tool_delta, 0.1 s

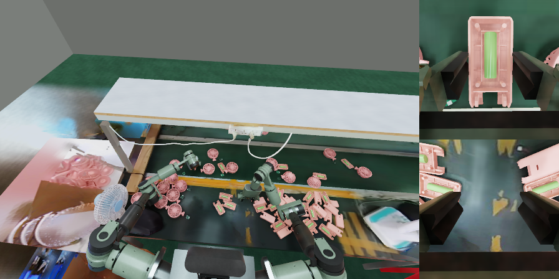R 269 1144 437, -1 100 0, 100 1 -8, 60. L -104 1188 738, 3 93 35, 100 0 -8, 45. Camera 1251, 1 77 64, 100 -2 0

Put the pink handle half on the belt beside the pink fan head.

R500500500500500500501 L489499530500499500491
